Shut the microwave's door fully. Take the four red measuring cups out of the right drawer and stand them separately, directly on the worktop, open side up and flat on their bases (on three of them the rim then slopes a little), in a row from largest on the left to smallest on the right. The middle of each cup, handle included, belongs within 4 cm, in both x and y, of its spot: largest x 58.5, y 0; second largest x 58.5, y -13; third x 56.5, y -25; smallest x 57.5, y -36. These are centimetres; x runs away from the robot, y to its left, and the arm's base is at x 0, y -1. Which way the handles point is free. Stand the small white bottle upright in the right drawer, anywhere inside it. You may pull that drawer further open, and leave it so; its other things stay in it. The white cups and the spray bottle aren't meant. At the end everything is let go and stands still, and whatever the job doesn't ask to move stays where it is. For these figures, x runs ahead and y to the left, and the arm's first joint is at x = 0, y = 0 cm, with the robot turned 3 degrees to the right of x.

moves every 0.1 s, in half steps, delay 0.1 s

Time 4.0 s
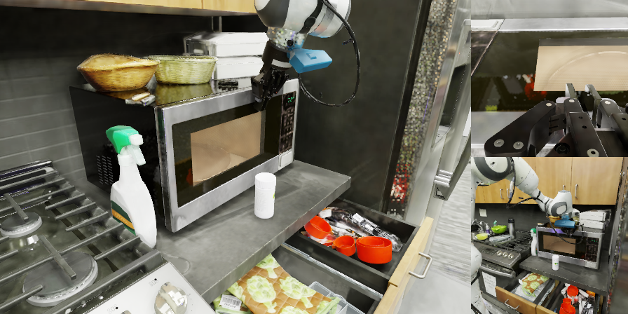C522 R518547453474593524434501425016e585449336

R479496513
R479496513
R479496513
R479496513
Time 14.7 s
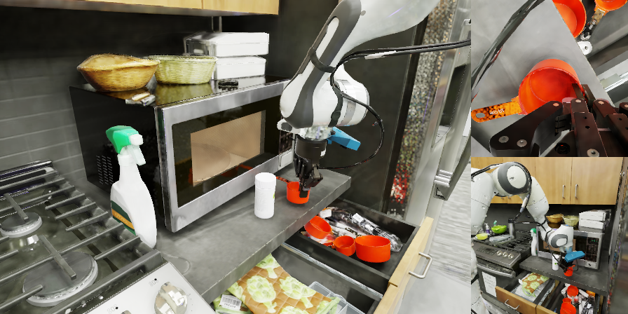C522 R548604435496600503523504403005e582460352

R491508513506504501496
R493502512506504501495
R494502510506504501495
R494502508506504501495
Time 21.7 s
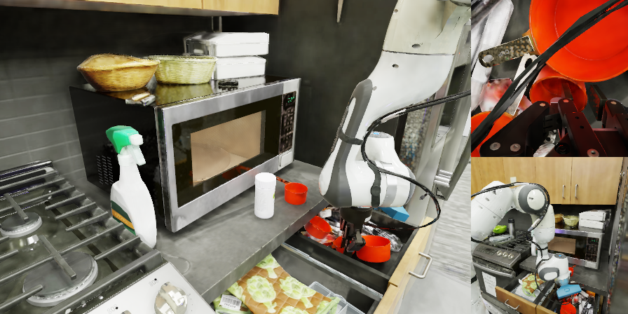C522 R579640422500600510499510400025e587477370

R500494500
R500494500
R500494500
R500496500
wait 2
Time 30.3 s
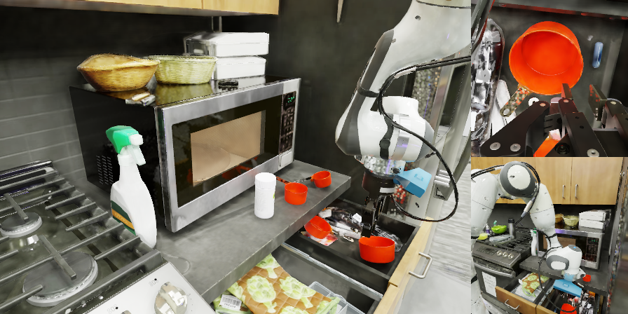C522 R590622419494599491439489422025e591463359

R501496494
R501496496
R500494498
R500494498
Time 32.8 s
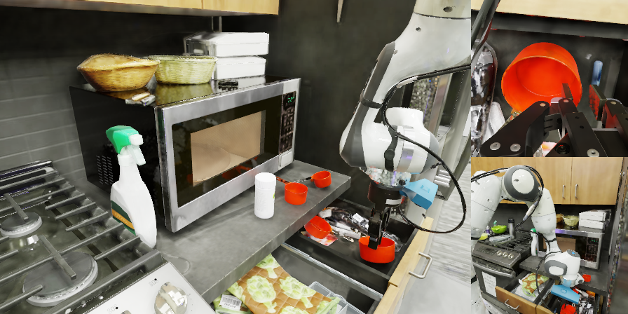C522 R593628414495599489439488422025e593466362

R492534516
R495530512
R497524505
R497522503
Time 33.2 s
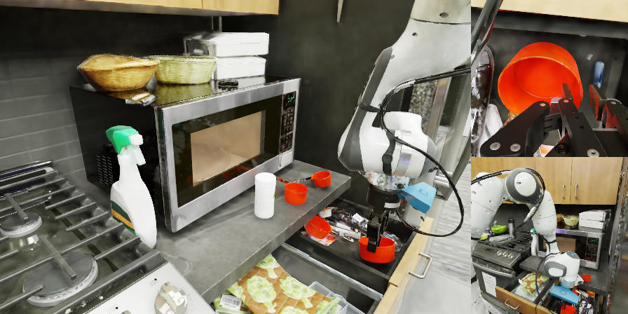C522 R592631414495599489439488422025e592467364

R497518505
R497518505
R497516505
R497516505
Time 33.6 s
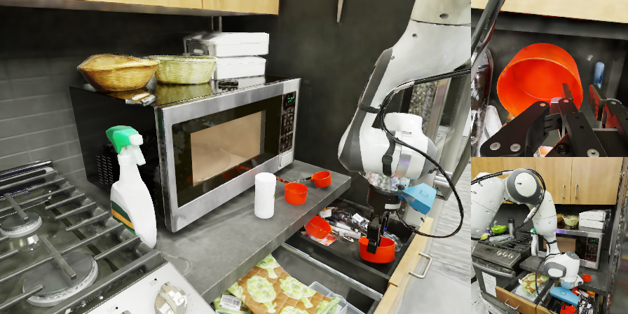C522 R593631414494599489439488422025e593467364

R497516505
R499516504
R499512504
R498508507
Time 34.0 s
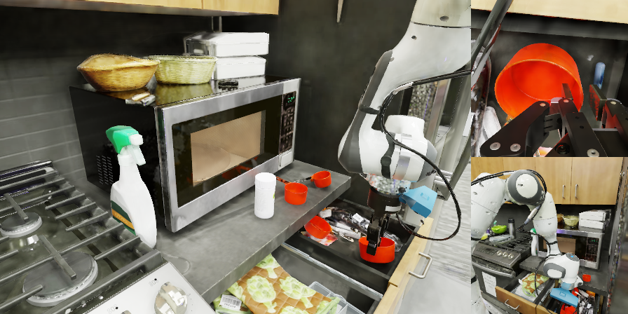C522 R592632413493599490439487422025e594468365

R496502509
R496500507
R497498505
hold
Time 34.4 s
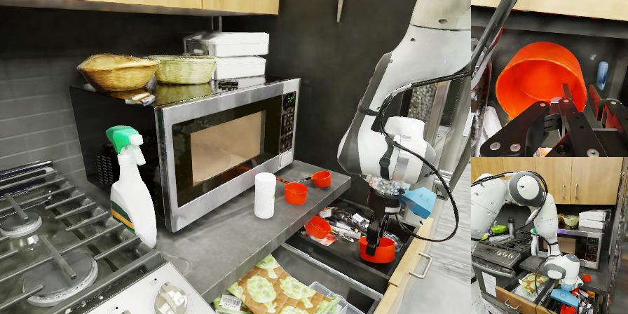C522 R592633414492599490439487422025e594469366

hold
hold
hold
R500500498498500500476
R500500498498500500476
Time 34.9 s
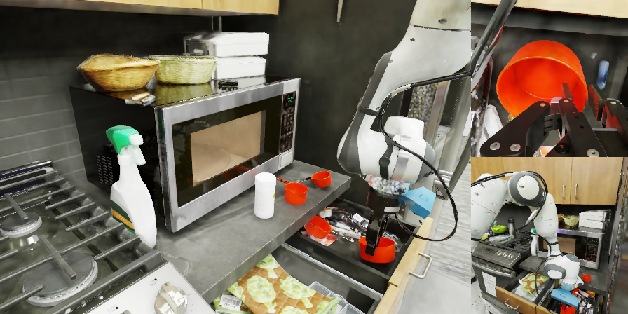C522 R592633415492599490439488422023e594469366

R500500498498500500479
R500498498498500500489
R500498498498500500495
R500498498498500500495
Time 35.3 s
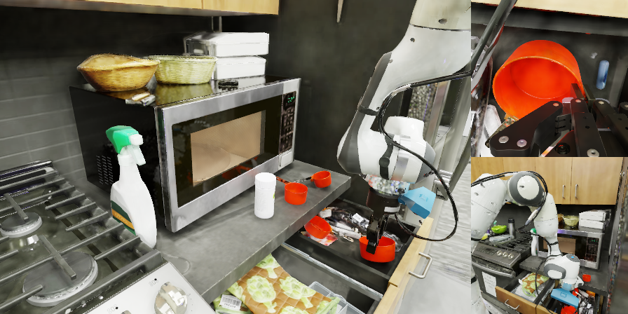C522 R592633415492599490439488422005e594469366

R495482495498500500495
R490464494
R474428486
R462394478
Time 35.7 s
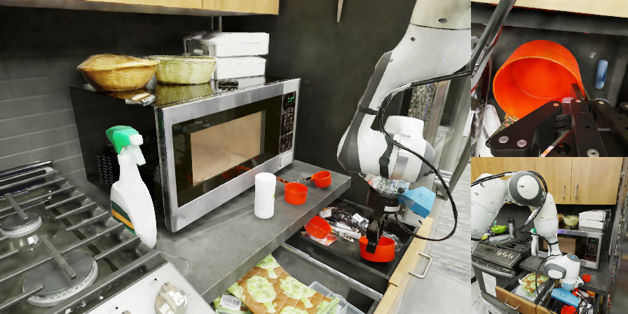C522 R592632415492599490439487422005e593468364

R437368453
R419354427
R405362397499508496495
R399376380499512496495
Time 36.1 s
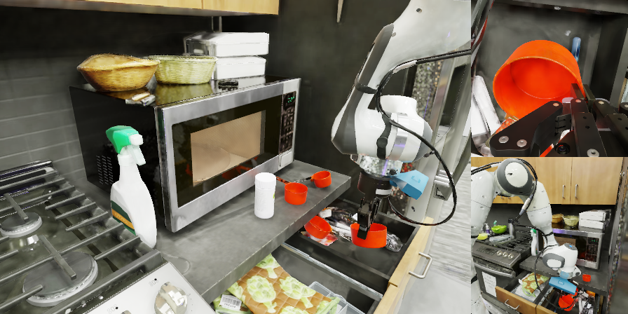C522 R582619412491599489439486422005e591459354

R398398368499516496495
R399414364499518496495
R400428366501518498495
R395436371501518498495
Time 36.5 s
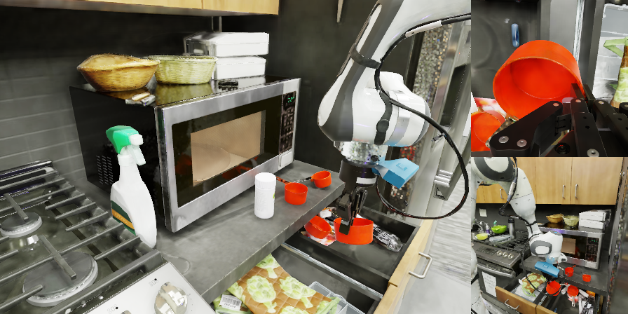C522 R564606397491599489434486426005e589449337

R386442386501518498495
R377444400503518497495
R367450425503518497495
R361456445503518497495
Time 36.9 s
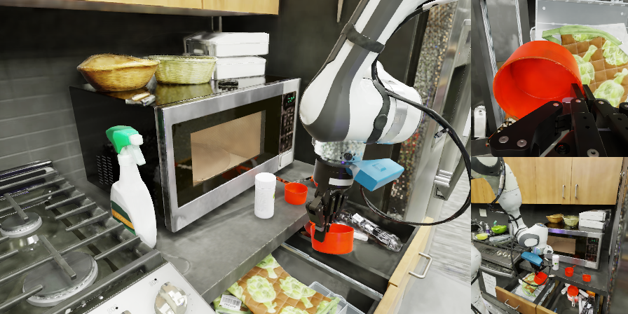C522 R544599381490599489428485432005e589445327

R355462479503518497495
R350468507501518498495
R348480537501518498495
R351494556501520496495
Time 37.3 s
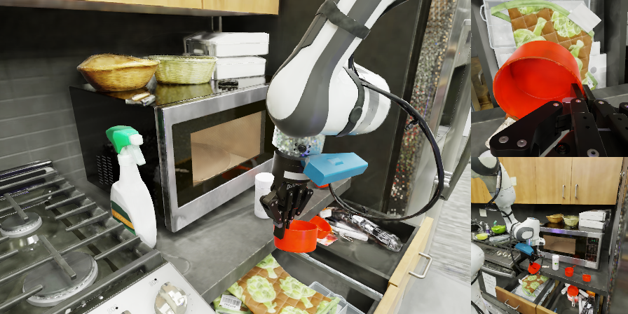C522 R522592377488599491423485438005e586445324

R359510565499518494495
R368518565499516494495
R383526561499512494495
R396528556501510494495
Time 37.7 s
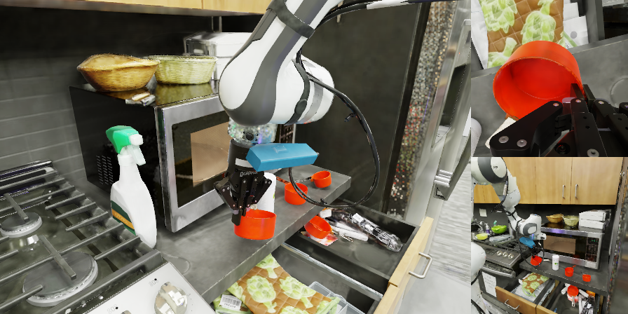C522 R502590384487599491419485444005e577450329

R418534544501506494495
R435536536502504493495
R461536526502504493495
R478534518502502493495
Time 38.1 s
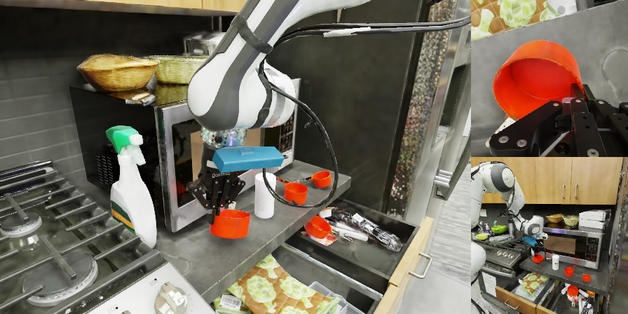C522 R490595390487599491417484446005e568457335

R491530513503502495495
R496526509503502495495
R498516509505502497495
R498508509505502497495
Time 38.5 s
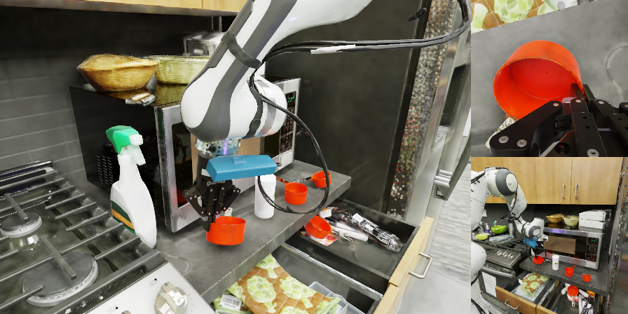C522 R488600390489599490417485447005e565460338

R496502509505502497495
R496502509505502497495
R498502509505502497495
R498502509505502497495
R498502507
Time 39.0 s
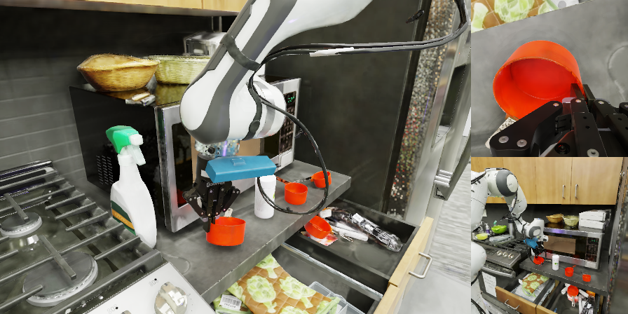C522 R488600391489599490416486447005e564461338

R497500505
R497500503
hold
hold
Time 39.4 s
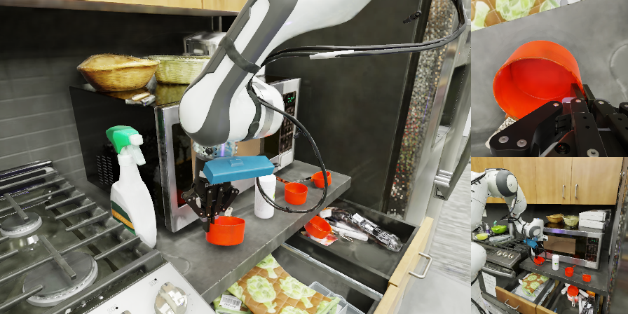C522 R488600391490599492416487447005e564461338

hold
hold
hold
hold
R502500500500500500540
